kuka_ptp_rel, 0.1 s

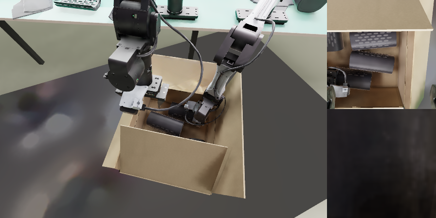R joints 151 191 97 6 6 77, -284 -2 -416, 1 11 -99, 96 -27 -2, 90. L joints 171 126 80 -34 -1 -3, -429 244 -31, -19 2 -98, 11 99 0, 98. Camera -664 152 378, 46 6 -88, 10 -99 -1

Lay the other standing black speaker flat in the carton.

R: PTP_REL {A1 -0.03, A2 -0.08, A3 -0.11, A4 0.06, A5 -0.01, A6 -0.05}
R: GRIP(87.1)
L: GRIP(98.2)
